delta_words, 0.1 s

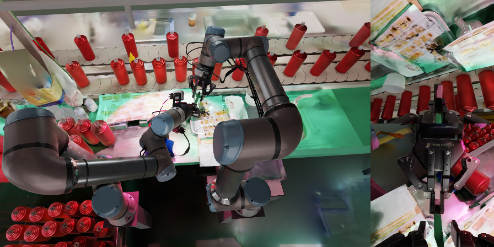R 55 781 624, -21 91 -37, -87 0 50, 40. L 34 803 586, 42 57 70, -86 0 51, 11. Camera 1072, -1 86 52, 100 1 0

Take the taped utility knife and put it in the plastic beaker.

R left 1 down 5 near 2 tipaway 0 close 40 L close 11
